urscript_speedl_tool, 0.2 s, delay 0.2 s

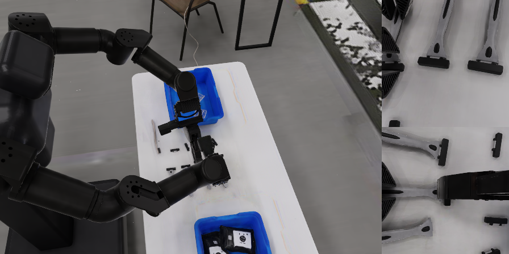R 57 1144 591, -12 93 36, 95 0 32, 14. L 25 1144 673, 17 89 -43, -26 46 85, 21. Camera 1163, 0 81 59, 100 0 0

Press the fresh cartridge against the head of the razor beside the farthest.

speedl(in_tool([-0.007, 0.004, -0.002, -0.01, -0.01, 0.00]), a=5) # right
rq_move(255) # right
speedl(in_tool([0.000, 0.000, 0.000, 0.00, 0.00, 0.00]), a=5) # left
rq_move(203) # left
